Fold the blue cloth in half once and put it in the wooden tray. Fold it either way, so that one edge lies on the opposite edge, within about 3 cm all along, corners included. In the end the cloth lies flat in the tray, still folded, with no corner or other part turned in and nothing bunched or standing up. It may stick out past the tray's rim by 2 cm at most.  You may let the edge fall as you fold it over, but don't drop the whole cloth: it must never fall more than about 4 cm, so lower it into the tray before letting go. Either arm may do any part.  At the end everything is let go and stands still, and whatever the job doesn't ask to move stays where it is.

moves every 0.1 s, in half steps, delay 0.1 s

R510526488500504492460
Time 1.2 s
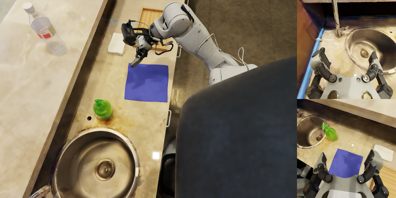C567 R477648365422558477474503596121e585655350 L459675198408528527528496596121e590645151

R521550473503508485460
R525560466502508483460e552484486
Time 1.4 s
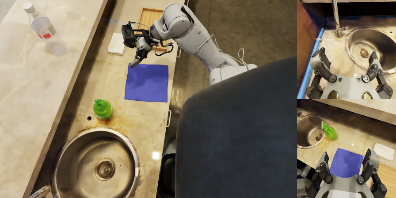C567 R478650364423561479476503597099e586655349 L459675198408528527528496596121e590645151

R525560466502510483460e560472493
R529568467503510479460
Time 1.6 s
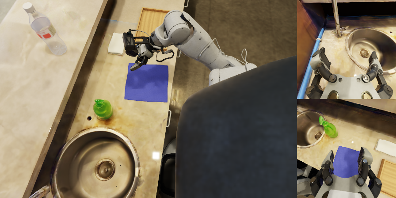C567 R480656361426565482480504598070e590654347 L459675198408528527528496596121e590645151

R529562463502508481467
R527560463500508484483e543470499
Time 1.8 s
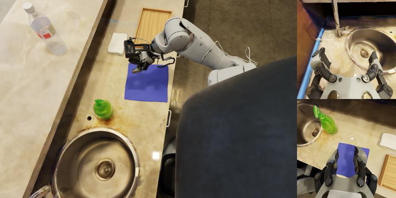C567 R483662358430570486484503599042e595652346 L459675198408528527528496596121e590645151

R527562463502508481494e543460507
R529564467503506479500
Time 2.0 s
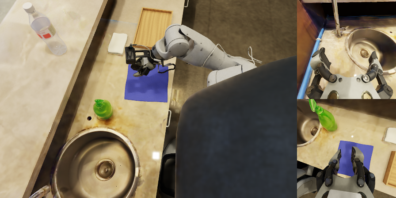C567 R485668354433573489488504599031e599650346 L459675198408528527528496596121e590645151

R527560463502508481500
R527560463502510483500
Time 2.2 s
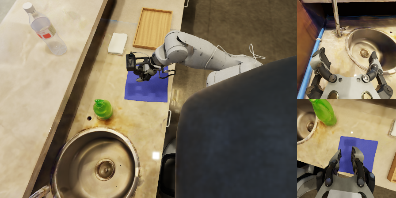C567 R488674352438578492491503600031e601647346 L459675198408528527528496596121e590645151

R527558463500508484500e517470513
R527558463500508484500e512466524
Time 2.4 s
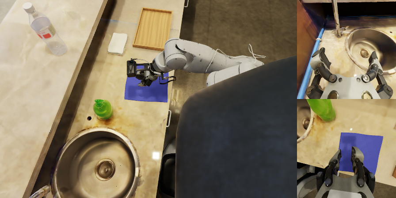C567 R490680348442581495496503600031e602646346 L459675198408528527528496596121e590645151

R527562465504506481500
R525556464502506483500
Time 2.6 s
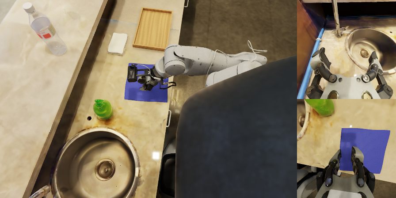C567 R493685345447585498500503600031e604643348 L459675198408528527528496596121e590645151

R516534478502502489500
R512526481500502492500
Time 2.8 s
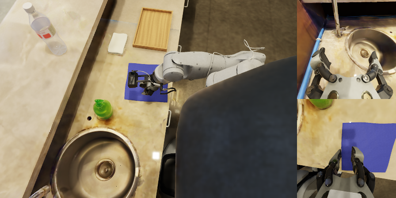C567 R495690342451587499502502600031e603643349 L459675198408528527528496596121e590645151

R513528485500504492500e491482523
R513528483500504492500e489480525
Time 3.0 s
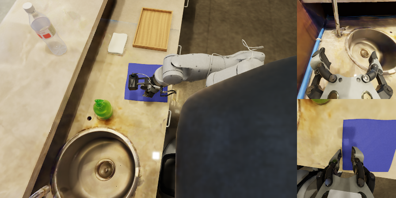C567 R496693341453589500504502600031e603642350 L459675198408528527528496596121e590645151

R511524487502502491500
R508518490501500494500
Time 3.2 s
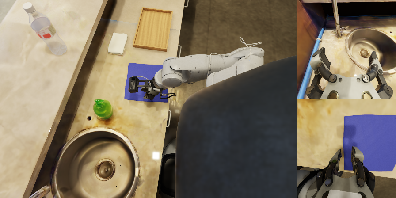C567 R497695339456590501505501600031e602640352 L459675198408528527528496596121e590645151

R507514492501500496500
R505512497501502496500
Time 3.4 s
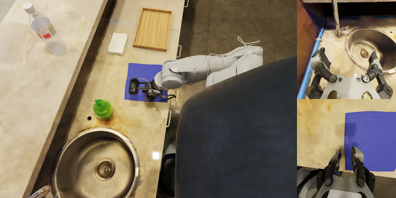C567 R498697338458591501505501600031e601640353 L459675198408528527528496596121e590645151

R503510495
R503510497502502498500e491488516
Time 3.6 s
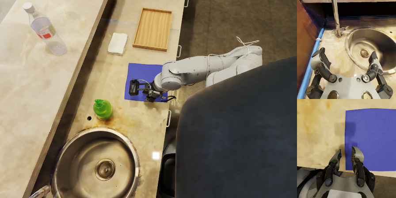C567 R498698338459591502506501600031e601640353 L459675198408528527528496596121e590645151

R503510497e492486518
R505512495501500496500
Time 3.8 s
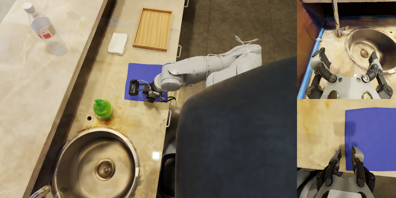C567 R498699338459591502507500600031e600639354 L459675198408528527528496596121e590645151

R505508497
hold
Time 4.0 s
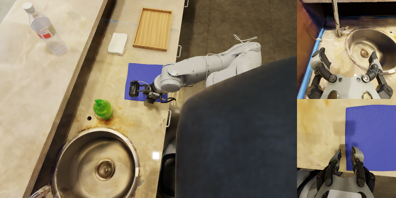C567 R499700337460592503507500600031e599638356 L459675198408528527528496596121e590645151

hold
hold
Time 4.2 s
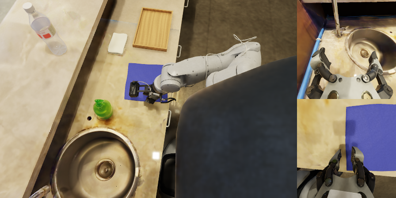C567 R499700337461592503507500600031e599638356 L459675198408528527528496596121e590645151

hold
R500504500499502488500
R502510502499502476500
R493504504500500482500
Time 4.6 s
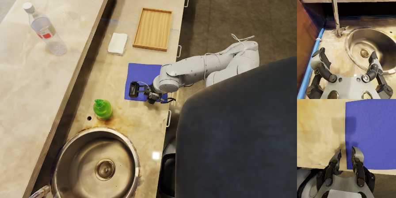C567 R500701337467594502508500600031e596638358 L459675198408528527528496596121e590645151

R491504504501500494500e463472537
R496508501e481470527
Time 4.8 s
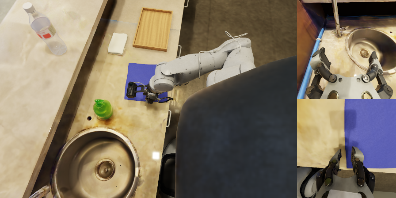C567 R499701337472596502509500600031e591637361 L459675198408528527528496596121e590645151

R503512503
R504510499
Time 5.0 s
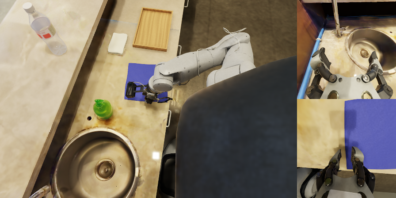C567 R499702337472596502508500600031e589635364 L459675198408528527528496596121e590645151

R502510500
R500510500e492486512
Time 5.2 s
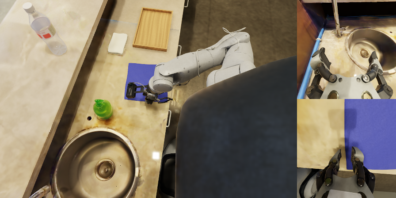C567 R499703337472596502508500600031e589634364 L459675198408528527528496596121e590645151

R500512500e490484512
R502512502
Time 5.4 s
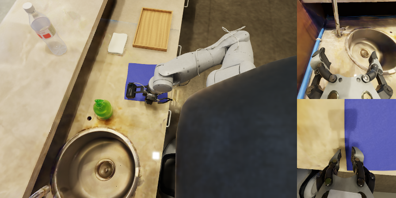C567 R499704337472596502509500600031e589633365 L459675198408528527528496596121e590645151

R502512500
R500510500
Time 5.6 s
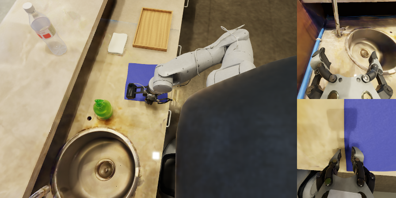C567 R499705337472596502508500600031e588633365 L459675198408528527528496596121e590645151

R500510500
R500500500
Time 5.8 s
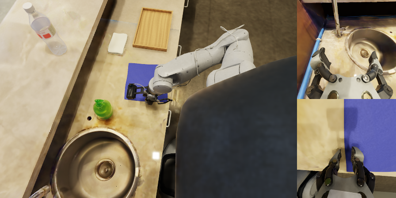C567 R499706337472596502508500600031e588633365 L459675198408528527528496596121e590645151

R500500500
hold
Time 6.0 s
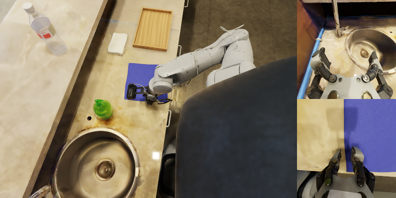C567 R499706337472596502508500600031e588633365 L459675198408528527528496596121e590645151

hold
hold
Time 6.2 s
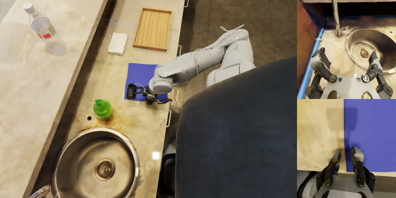C567 R499706337472596502508500600031e588633365 L459675198408528527528496596121e590645151

R500502500500500500469
R500504500500498498469
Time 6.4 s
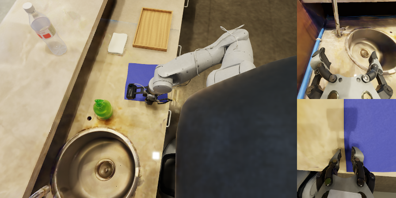C567 R499706338472596503509500600025e588633365 L459675198408528527528496596121e590645151

R503504493498498498481
R504504499500500498492
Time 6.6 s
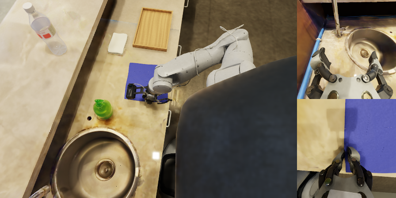C567 R499706337472596502508500600009e588633366 L459675198408528527528496596121e590645151

R504462507500500498492
R503420516500500498492
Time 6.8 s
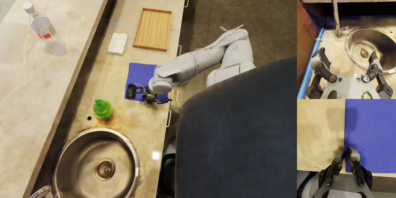C567 R499705337473596502508500600009e588632366 L459675198408528527528496596121e590645151

R497402540
R498408556e526474498
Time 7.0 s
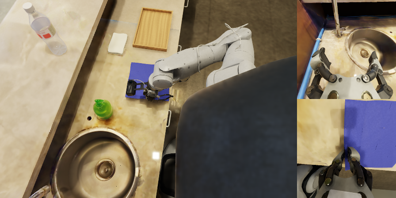C567 R500696339474597502508500600009e590631366 L459675198408528527528496596121e590645151

R501422578e530474495
R502432590
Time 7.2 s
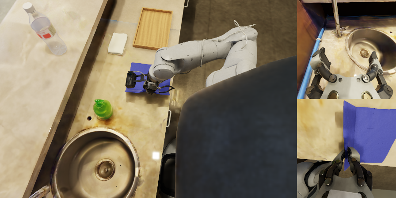C567 R500688345474596501507501600009e592629365 L459675198408528527528496596121e590645151

R504456589
R502474582
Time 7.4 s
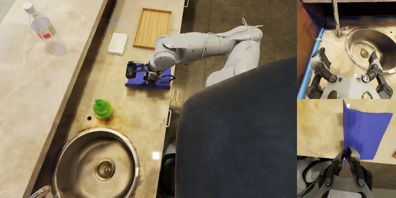C567 R501682354474596502507500600009e594628364 L459675198408528527528496596121e590645151

R503482577e515470503
R503492577e512460510
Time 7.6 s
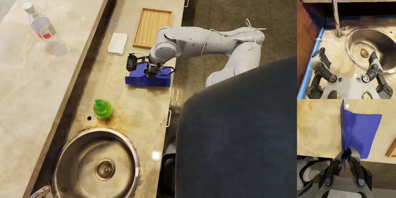C567 R501680361473596501507501600009e596627364 L459675198408528527528496596121e590645151

R505504579
R506510574
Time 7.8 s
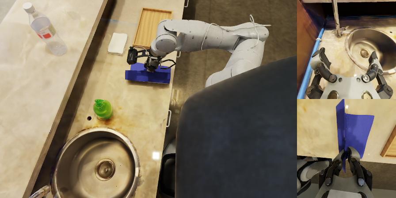C567 R502680369473596502507500600008e597624365 L459675198408528527528496596121e590645151

R504516571
R503526567e498472511
